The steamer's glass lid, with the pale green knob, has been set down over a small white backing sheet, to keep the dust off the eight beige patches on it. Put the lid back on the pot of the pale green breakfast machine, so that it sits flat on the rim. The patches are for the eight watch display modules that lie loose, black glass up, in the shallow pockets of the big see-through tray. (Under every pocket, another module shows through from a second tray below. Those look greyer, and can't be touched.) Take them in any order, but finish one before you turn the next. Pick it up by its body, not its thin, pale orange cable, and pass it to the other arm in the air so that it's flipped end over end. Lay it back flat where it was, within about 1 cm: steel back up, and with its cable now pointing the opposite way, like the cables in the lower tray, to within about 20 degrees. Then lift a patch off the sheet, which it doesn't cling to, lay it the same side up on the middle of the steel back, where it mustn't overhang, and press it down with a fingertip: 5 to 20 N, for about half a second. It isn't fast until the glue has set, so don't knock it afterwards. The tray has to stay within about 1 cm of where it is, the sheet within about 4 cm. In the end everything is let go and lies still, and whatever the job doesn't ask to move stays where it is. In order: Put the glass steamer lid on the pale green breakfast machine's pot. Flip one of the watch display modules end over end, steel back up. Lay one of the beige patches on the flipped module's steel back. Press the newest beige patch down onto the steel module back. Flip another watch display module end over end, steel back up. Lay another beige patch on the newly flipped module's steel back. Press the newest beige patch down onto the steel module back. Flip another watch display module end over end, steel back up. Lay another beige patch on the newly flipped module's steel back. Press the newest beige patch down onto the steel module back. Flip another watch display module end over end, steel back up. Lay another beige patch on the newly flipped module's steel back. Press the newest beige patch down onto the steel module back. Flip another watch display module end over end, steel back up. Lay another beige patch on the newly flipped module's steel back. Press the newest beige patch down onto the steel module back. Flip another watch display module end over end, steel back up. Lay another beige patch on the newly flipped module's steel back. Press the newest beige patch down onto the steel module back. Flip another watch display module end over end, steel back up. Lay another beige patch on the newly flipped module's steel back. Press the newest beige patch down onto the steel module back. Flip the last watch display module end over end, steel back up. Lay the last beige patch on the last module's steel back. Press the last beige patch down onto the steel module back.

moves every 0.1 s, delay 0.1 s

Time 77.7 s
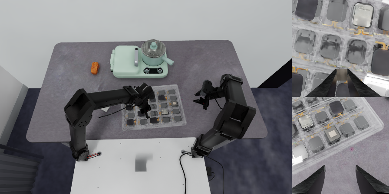C562 R569702358444580521537501593043 L508720349538592512527501404015

R500497502 L529496494500508498500
R500498502 L524496496500506498500
L516497498500504497500
L514496498500503497500
